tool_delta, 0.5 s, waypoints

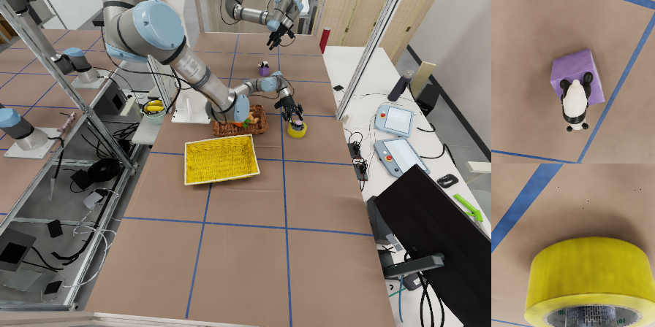R 320 925 958, 46 61 -65, 82 0 58, 73. L 174 785 1615, -57 81 -12, 21 0 -98, 66. Camera 999, 0 82 57, 100 0 0

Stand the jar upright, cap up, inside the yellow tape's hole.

R439500391500500500499 L500500500500500500501
